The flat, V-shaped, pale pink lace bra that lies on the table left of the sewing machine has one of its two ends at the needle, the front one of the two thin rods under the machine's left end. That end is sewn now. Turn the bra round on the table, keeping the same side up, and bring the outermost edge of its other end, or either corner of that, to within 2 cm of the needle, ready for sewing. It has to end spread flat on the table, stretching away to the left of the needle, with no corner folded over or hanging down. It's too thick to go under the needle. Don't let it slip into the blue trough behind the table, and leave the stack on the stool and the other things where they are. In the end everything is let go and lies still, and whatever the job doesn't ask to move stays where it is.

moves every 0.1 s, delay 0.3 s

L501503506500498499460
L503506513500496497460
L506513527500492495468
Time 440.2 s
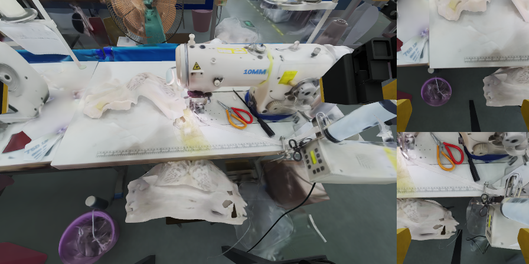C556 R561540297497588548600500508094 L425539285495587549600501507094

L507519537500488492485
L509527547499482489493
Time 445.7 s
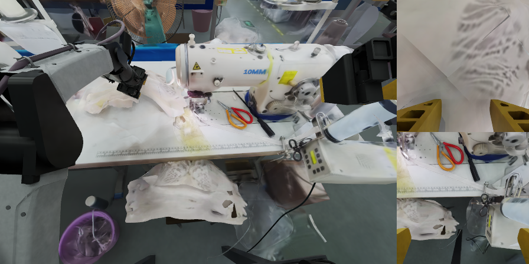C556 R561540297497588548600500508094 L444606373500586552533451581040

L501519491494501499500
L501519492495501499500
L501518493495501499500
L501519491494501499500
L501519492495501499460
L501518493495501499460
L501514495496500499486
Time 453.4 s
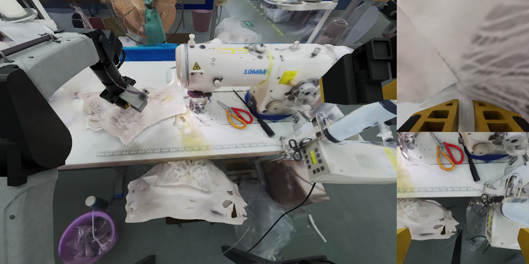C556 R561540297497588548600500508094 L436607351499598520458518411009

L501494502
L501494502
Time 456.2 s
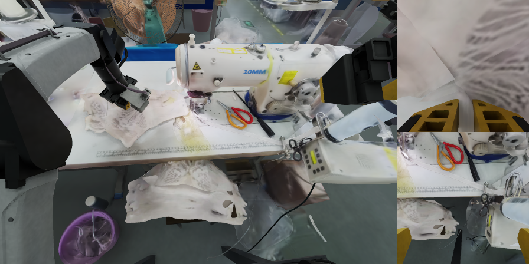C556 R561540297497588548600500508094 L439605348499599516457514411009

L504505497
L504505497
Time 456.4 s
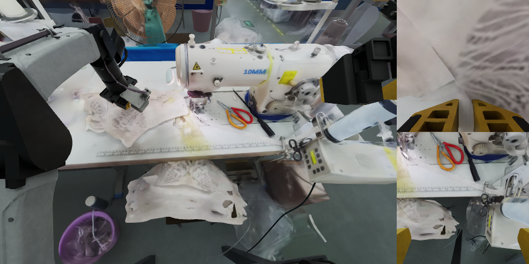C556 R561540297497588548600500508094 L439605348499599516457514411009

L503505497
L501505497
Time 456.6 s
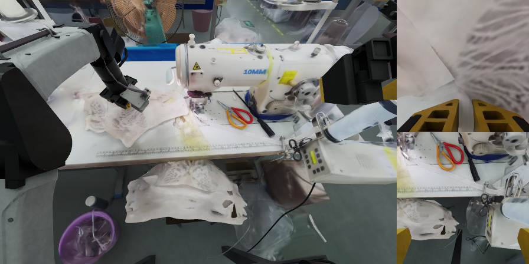C556 R561540297497588548600500508094 L439604348499599516457514411009

L500504497
L500503498
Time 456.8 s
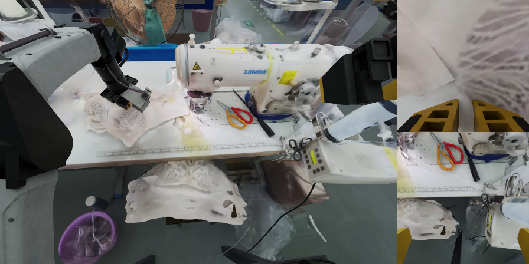C556 R561540297497588548600500508094 L439604347500599516457514411009

L500502499
hold
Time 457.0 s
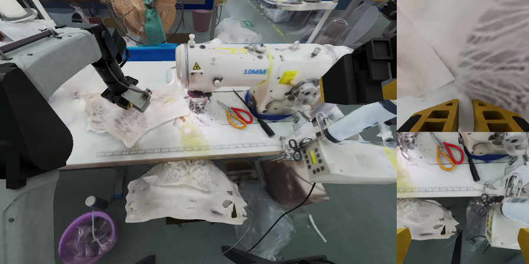C556 R561540297497588548600500508094 L440605347500599516457514411009

hold
L500501500499500500520
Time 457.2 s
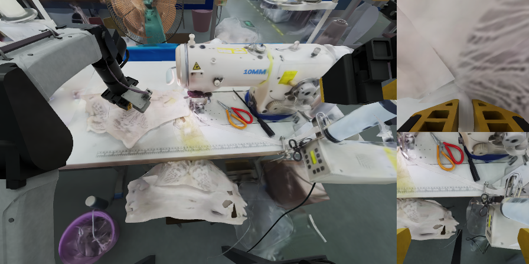C556 R561540297497588548600500508094 L440605347500599515458514411009

L500501500499500500520
L500501501500500500511
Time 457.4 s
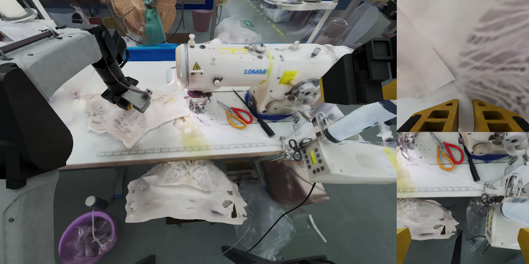C556 R561540297497588548600500508094 L440605347500599515458514411009

L500501503
L500501503
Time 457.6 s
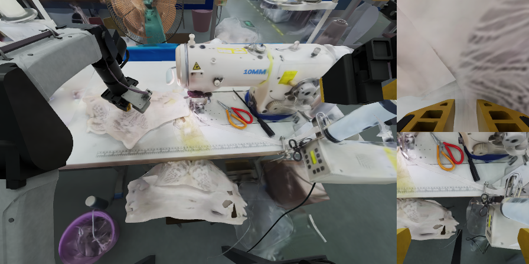C556 R561540297497588548600500508094 L440605346500599514458513410022

hold
L500494502
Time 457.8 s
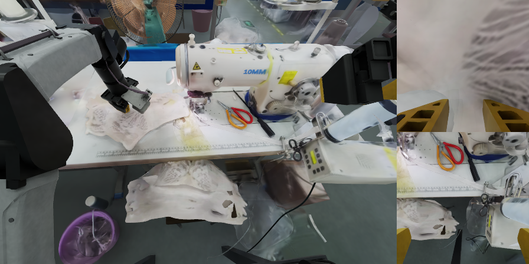C556 R561540297497588548600500508094 L440605346500599514458513410027

L500489501
L498474499502500500500
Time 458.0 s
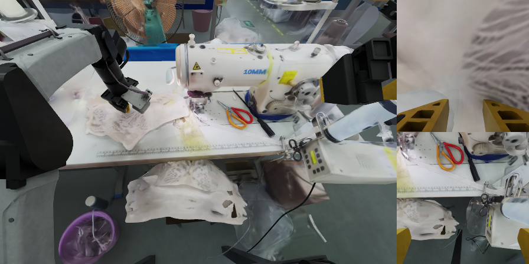C556 R561540297497588548600500508094 L440605346500599514458513410027

L497462496
L493453490503500500500
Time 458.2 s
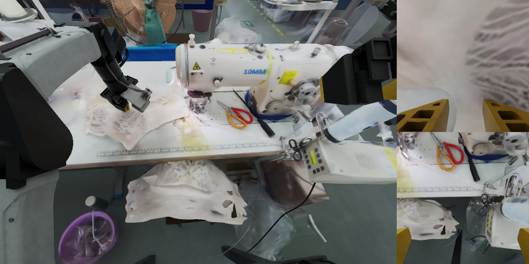C556 R561540297497588548600500508094 L440603347500599515458513410027

L489447489506500500500
L487456482506500500500
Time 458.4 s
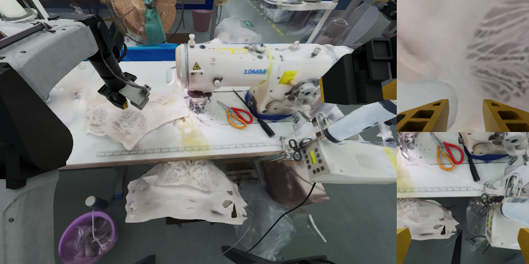C556 R561540297497588548600500508094 L440599346500599514458513410027

L484460480506500500500
L483473480504500500500
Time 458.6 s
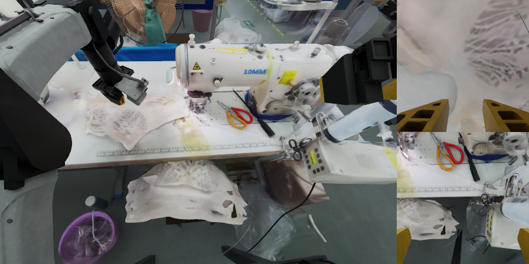C556 R561540297497588548600500508094 L440593344500599514458513410027

L485487485
L490499491
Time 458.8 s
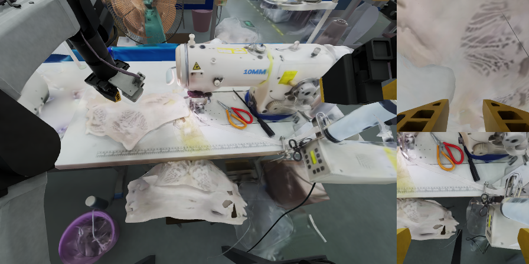C556 R561540297497588548600500508094 L439586341500599517458516411027

L493502494
L494501496
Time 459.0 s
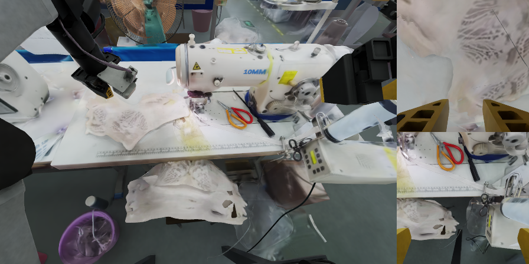C556 R561540297497588548600500508094 L437580338500598520458519411027

L494500497
L494500497
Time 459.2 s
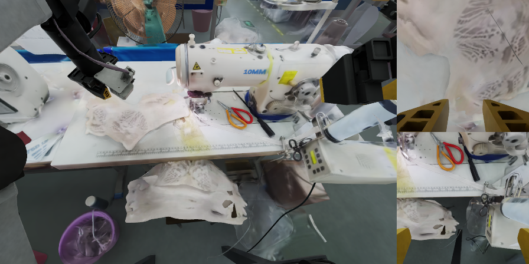C556 R561540297497588548600500508094 L437580337500598520458518411027

L494499497
L494498498
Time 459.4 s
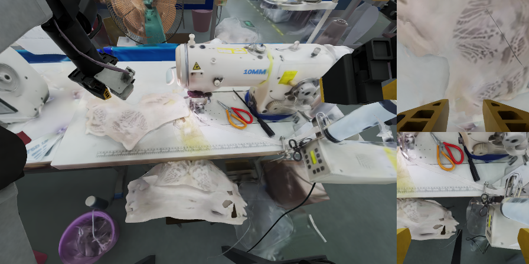C556 R561540297497588548600500508094 L437580337501598520458518411027

L496497499
L498498499
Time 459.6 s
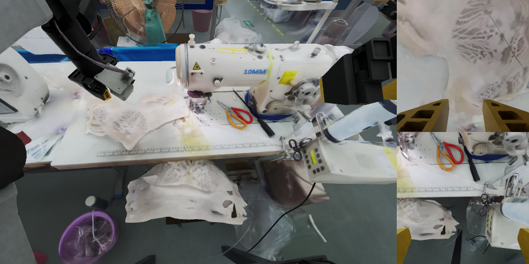C556 R561540297497588548600500508094 L436581337501598519458518411027

hold
hold
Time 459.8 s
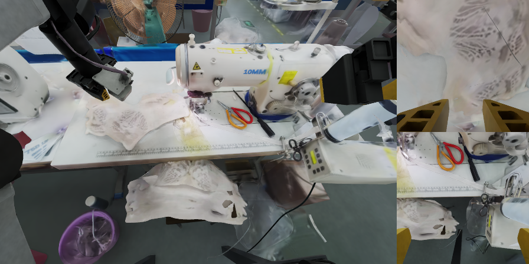C556 R561540297497588548600500508094 L435581337500598519458518411027

hold
hold
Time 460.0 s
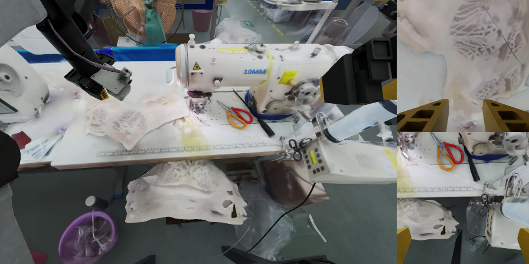C556 R561540297497588548600500508094 L435580336500598520458518411027

hold
hold
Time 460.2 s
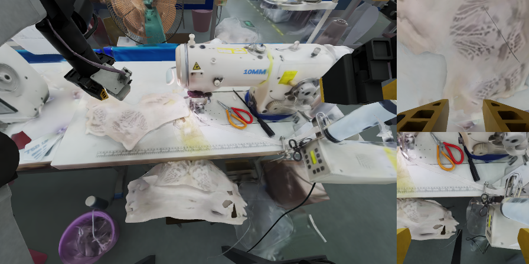C556 R561540297497588548600500508094 L435580336500598520457518411027

hold
hold
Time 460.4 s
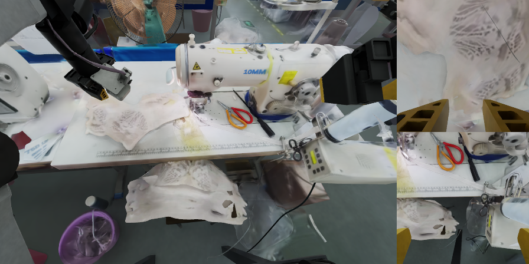C556 R561540297497588548600500508094 L435580336500598520457518411027

hold
hold
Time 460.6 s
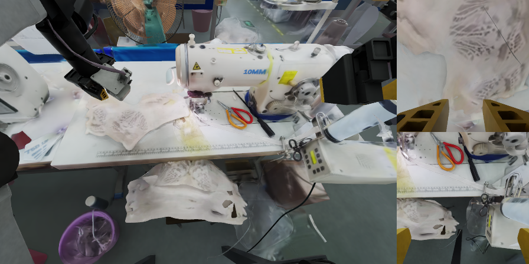C556 R561540297497588548600500508094 L435580336500598520457518411027

hold
hold
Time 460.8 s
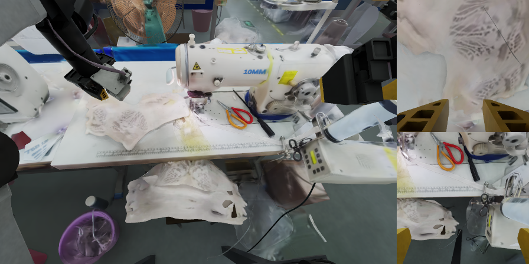C556 R561540297497588548600500508094 L435580336500598520457518411027

hold
hold
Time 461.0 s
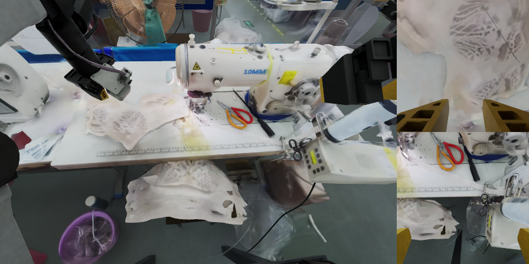C556 R561540297497588548600500508094 L435580336500598520457518411027

done
